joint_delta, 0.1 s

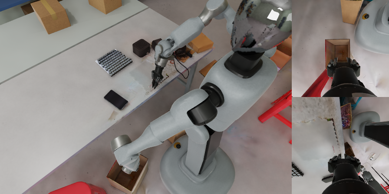R joints 28 69 -95 92 -103 37 22, 423 19 38, -7 33 -94, -98 13 12, 16. L joints 37 -35 86 -64 -36 0 -2, 206 426 -333, 17 -12 -98, -94 -33 -12, 49. Camera -152 625 1105, 42 -39 -82, -68 -74 0

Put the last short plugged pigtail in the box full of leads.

R532607447423447495544501 L500500500500500500500501
